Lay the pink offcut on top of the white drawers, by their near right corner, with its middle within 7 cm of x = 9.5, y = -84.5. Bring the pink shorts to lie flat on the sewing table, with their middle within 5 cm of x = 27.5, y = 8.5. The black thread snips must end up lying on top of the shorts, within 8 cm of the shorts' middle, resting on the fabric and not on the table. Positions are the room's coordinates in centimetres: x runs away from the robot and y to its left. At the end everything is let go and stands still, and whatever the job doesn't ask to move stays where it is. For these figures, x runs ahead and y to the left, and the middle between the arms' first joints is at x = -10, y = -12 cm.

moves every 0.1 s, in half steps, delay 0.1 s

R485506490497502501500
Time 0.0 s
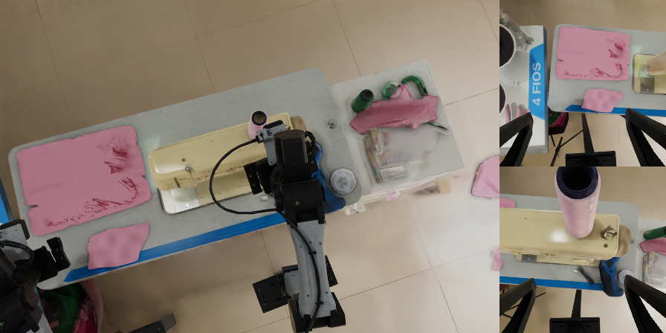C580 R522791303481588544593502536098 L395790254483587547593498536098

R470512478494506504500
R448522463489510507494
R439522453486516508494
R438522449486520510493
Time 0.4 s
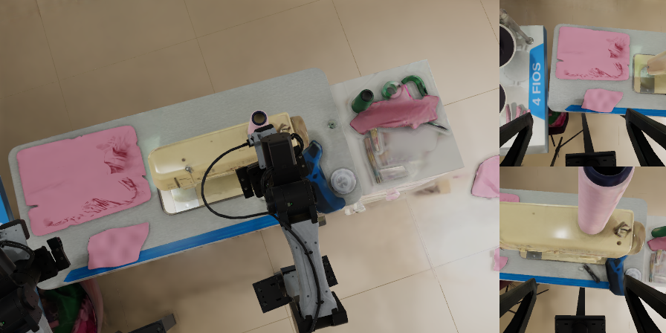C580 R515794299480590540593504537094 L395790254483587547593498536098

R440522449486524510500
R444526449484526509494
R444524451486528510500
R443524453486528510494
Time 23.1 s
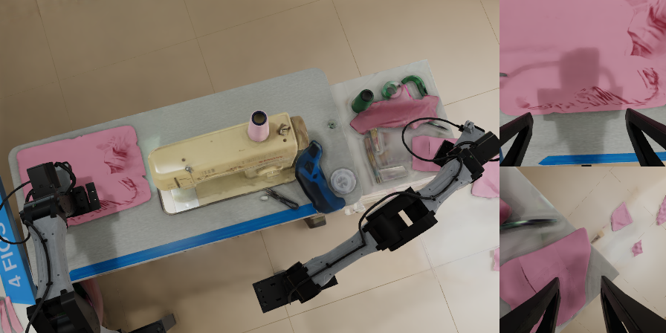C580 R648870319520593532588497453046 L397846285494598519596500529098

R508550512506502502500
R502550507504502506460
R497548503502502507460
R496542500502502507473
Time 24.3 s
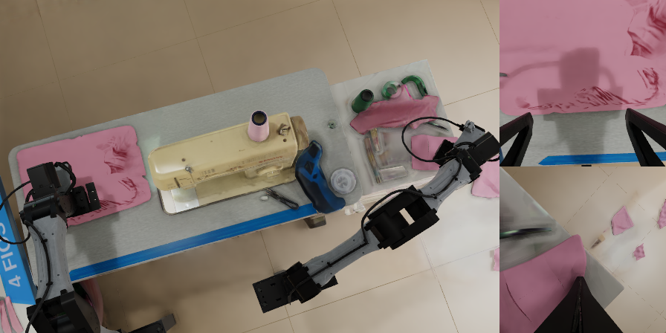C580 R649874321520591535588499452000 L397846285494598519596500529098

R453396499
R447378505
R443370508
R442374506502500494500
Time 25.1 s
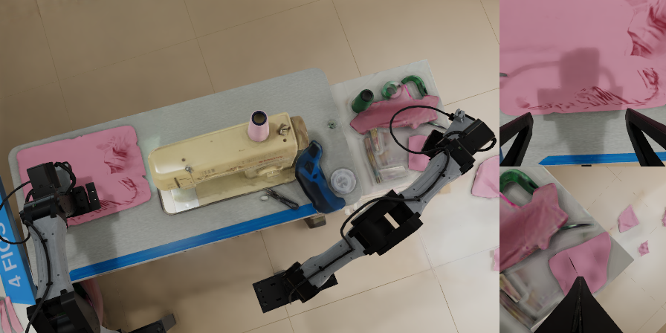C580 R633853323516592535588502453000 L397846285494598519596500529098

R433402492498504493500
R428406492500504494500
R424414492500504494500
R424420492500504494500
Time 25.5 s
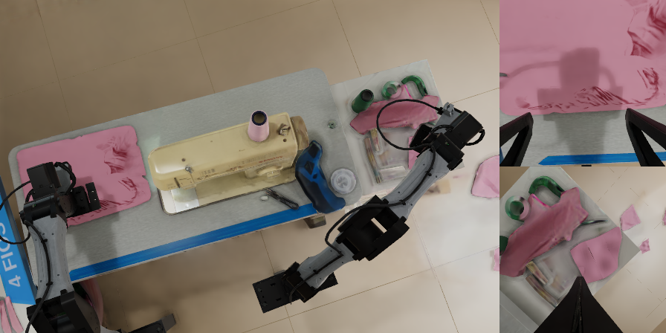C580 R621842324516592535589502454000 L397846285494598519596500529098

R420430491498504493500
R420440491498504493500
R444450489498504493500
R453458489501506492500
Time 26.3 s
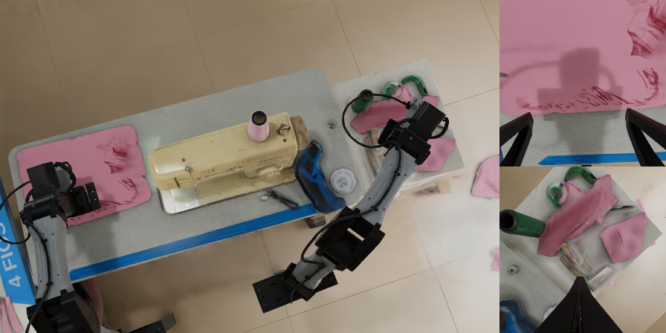C580 R602837325515593533588502453000 L397846285494598519596500529098

R481462493506504489500
R487464495506504489500
R489462496506504489500
R488462498506502489500
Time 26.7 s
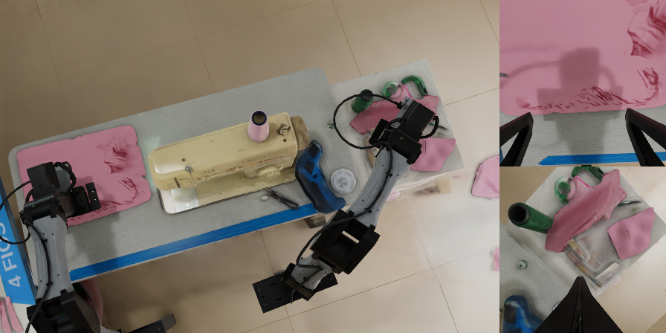C580 R597837325514594532588503453000 L397846285494598519596500529098

R488462498506502489500
R491462496506502489500
R497462497506502489500
R501462496506502489500
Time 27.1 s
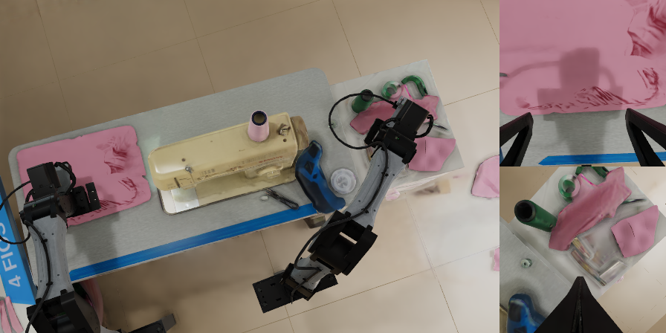C580 R594837325514594532588503453000 L397846285494598519596500529098

R504462495505502487500
R504462495505502487500
R504462495504502489500
R505464498505500491500
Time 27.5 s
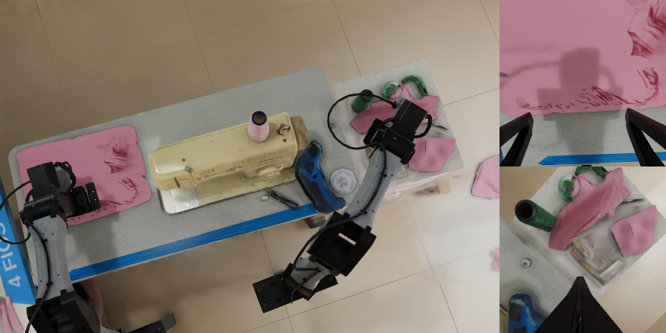C580 R594835325516593533588502453000 L397846285494598519596500529098

R505478498504500495500
R504492500
hold
hold
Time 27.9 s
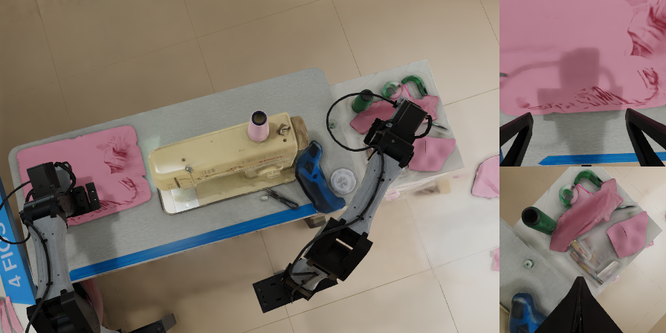C580 R594832324519592535588500452000 L397846285494598519596500529098

hold
R520508497498500499514
R538514495498500499508
R559524492497500501509
R576536492
R579548494494498504510
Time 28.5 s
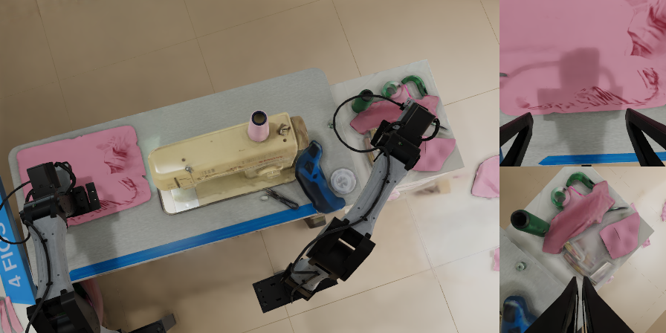C580 R602833322521592533587498450011 L397846285494598519596500529098

R574550496496496505507
R573546500498494506511
R571544499498492506508
R573544500498492506511
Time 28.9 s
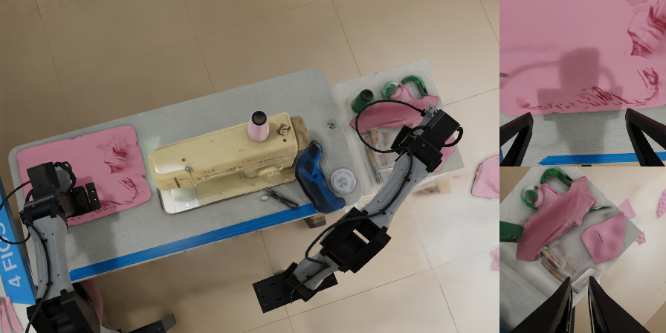C580 R615838320521593531586498449024 L397846285494598519596500529098

R570548497498494506507
R564554494497494507509
R562558494496494509506
R562562496496494509508
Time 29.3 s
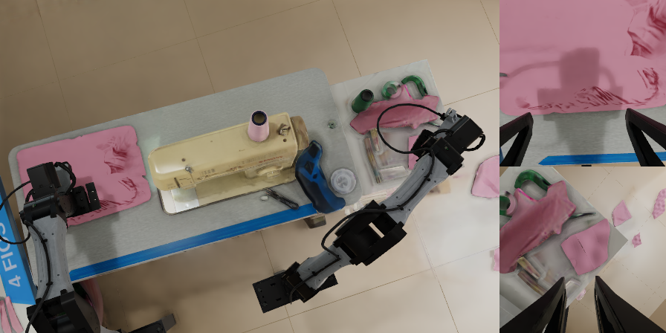C580 R627843319521593530586497449034 L397846285494598519596500529098

R557564496496494509505
R533554498496494509500
R526554499498494510500
R521550501499494508500
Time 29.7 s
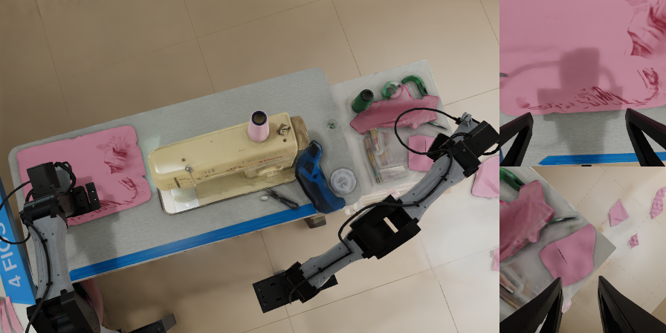C580 R638850317521594528586496449040 L397846285494598519596500529098

R525550503501494509500
R519550501499496508500
R517546500499496508500
R510542502499496508500
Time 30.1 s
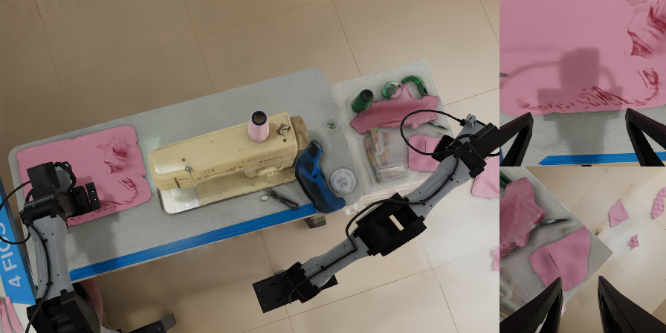C580 R642854317520594528586497450040 L397846285494598519596500529098

R509540505502496507500
R506540502501496509500
R506542502501498509500
R509542504501498509500
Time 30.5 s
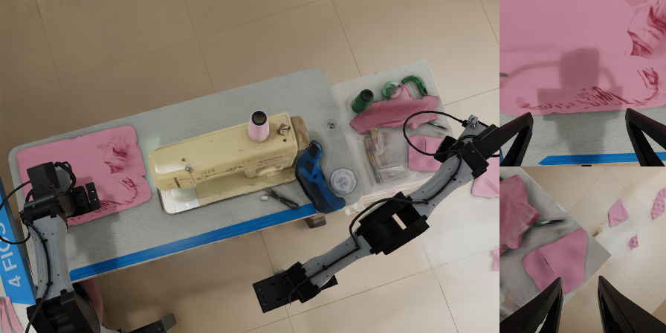C580 R644856317520594528587497450040 L397846285494598519596500529098

R506540502502498507500
R501534503502496507500
R497530503502496507500
R495530502501496509500
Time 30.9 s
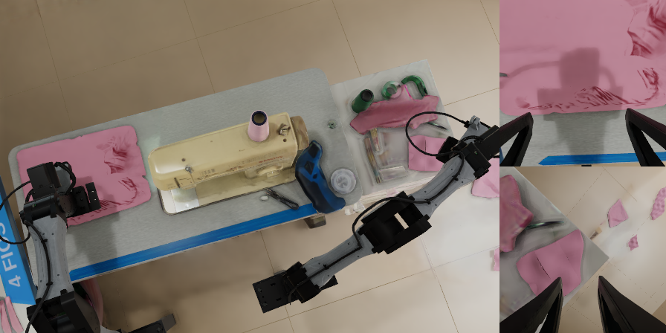C580 R645857317520594528587497450040 L397846285494598519596500529098

R495530502501498509500
R495530502501498509500
R496528500500498506500
R497516501
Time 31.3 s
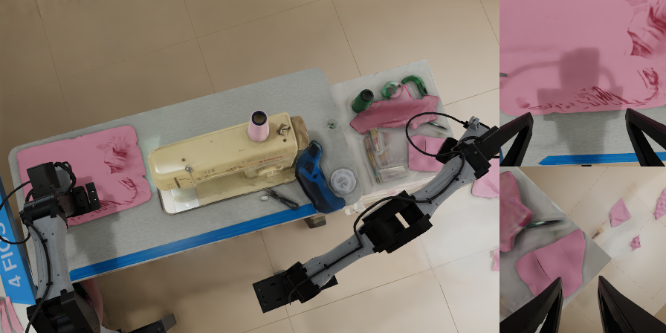C580 R645859317518594528587499451040 L397846285494598519596500529098

R499504502
hold
hold
hold
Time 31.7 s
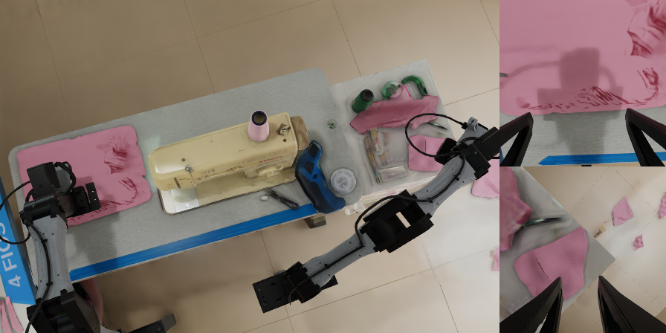C580 R644861318516594529587500451040 L397846285494598519596500529098

hold
R504518506
R508536512497502501500
R509554516
R509560516
R505546510
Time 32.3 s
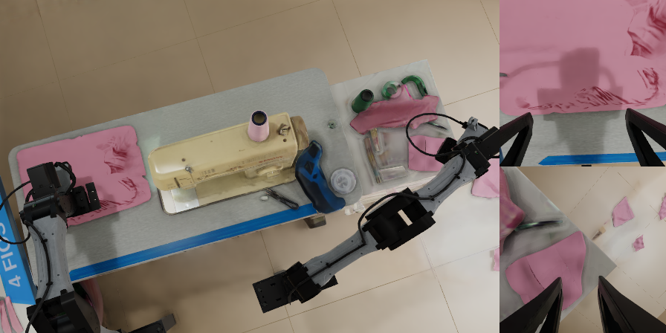C580 R646868319515595528587500451040 L397846285494598519596500529098

R505530510
R507518511
R505510510
R502518507
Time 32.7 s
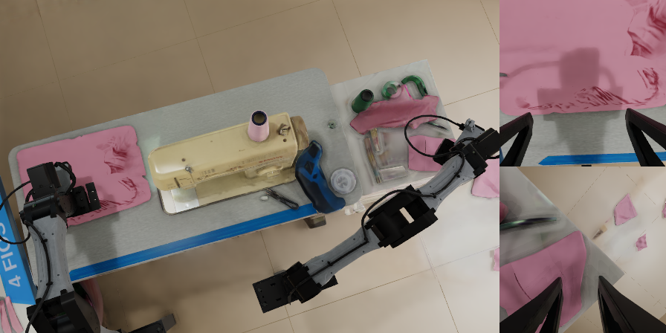C580 R647871319515595528587500451040 L397846285494598519596500529098

R498522506
R497526503
R493528502
R491530501
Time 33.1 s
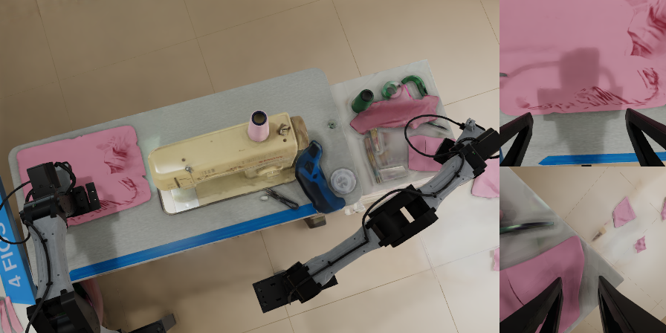C580 R648873320517594529587500451040 L397846285494598519596500529098

R490532498495502502500
R488532498494502504500
R487528495494502504500
R486524497494502504500
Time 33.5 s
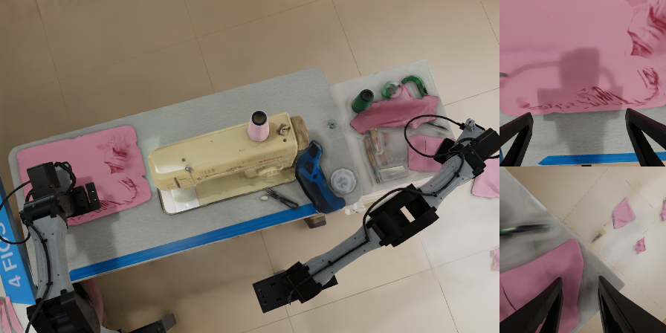C580 R648874321517594530587499451040 L397846285494598519596500529098

R486522497494502504500
R486522497494502504500
R486522497494502504500
R486522497494502504500
R487522495494502504500
R487520495496500505500
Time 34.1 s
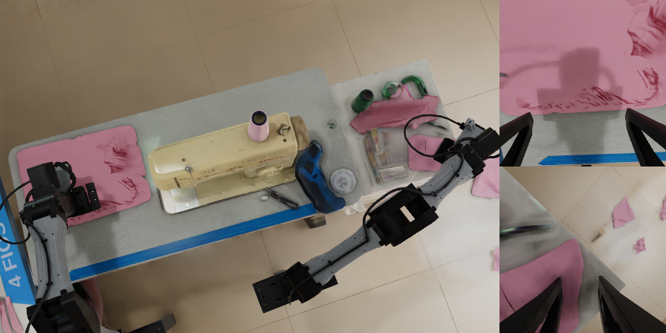C580 R648874321518594529587499451040 L397846285494598519596500529098

R488520493496500505500
R488518493496500505500
R488518493496500505500
R488518493496500505500
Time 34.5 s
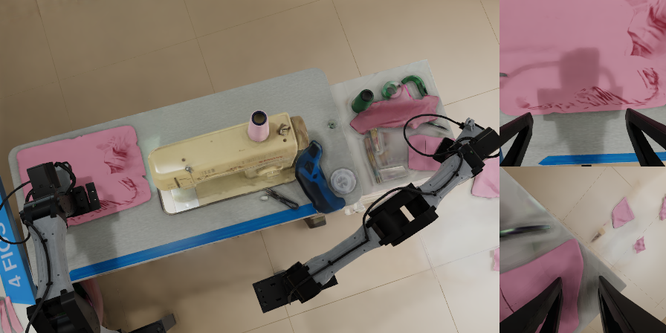C580 R648875321518594529587499450040 L397846285494598519596500529098

R488504493496498505500
R488490493496498505500
R479488494497498507505
R474484496500496511505
R474484496500496511500
R474492496500496511500
R472498496500496511500
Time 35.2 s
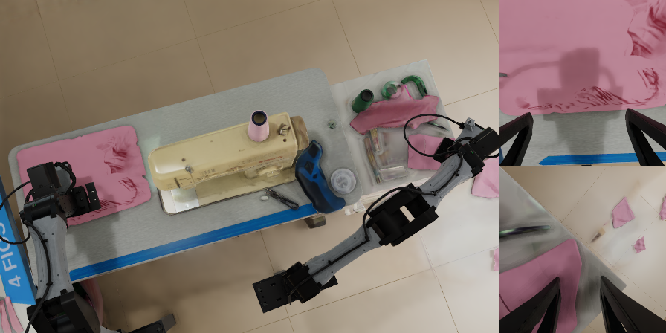C580 R648875321518594529587499450044 L397846285494598519596500529098

R472500496500496511500
R472506496500496511500
R472512496499496513500
R472516496499496513500
R472516496499496513500
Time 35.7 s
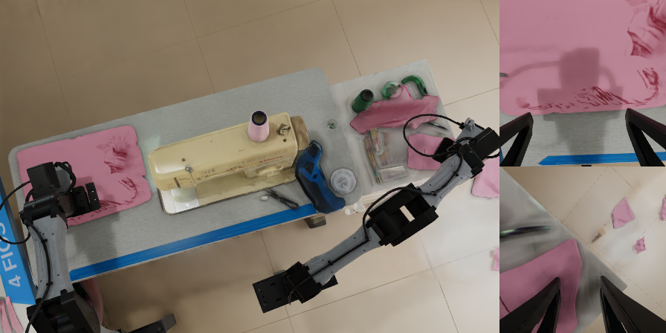C580 R648875321518594530587499450044 L397846285494598519596500529098

R472514494499496513500
R472514494499496513500
R472516494499496513500
R472514494499496513500
R472514494498496512500
R473514492498496512500
R473514492498496512500
R473514492498496512460
R473514492498496512460
R482514487495498509474
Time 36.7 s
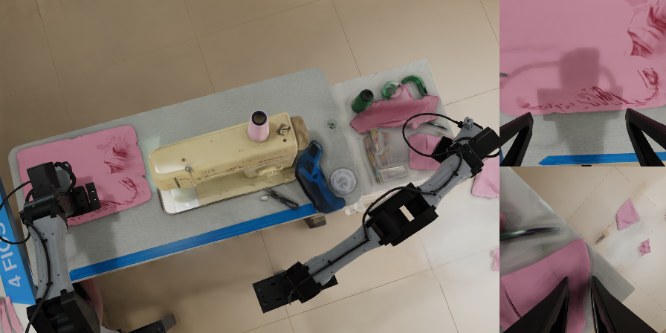C580 R647874323516593532587502451017 L397846285494598519596500529098

R483522478492498510492
R483518478493498508492
R483518478493500508492
R484516481493500508492
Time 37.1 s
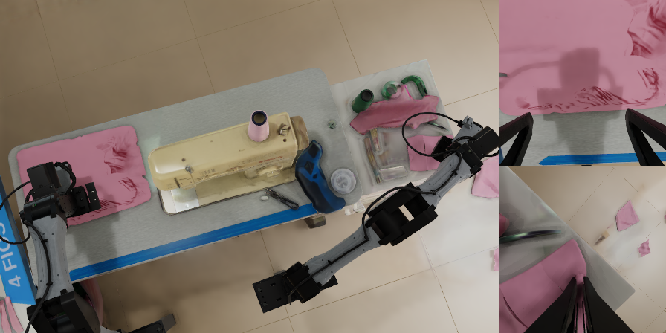C580 R647875323516593533587502452008 L397846285494598519596500529098

R484516481493500508492
R484514481493500508492
R484514481493500508492
R484514479493500508492
R484514481493500508492
R484514481493500508492
R484514481493500508492
R480494484493500508492
R479474488493500508492
R472450494493500508492
R468426499493500508492
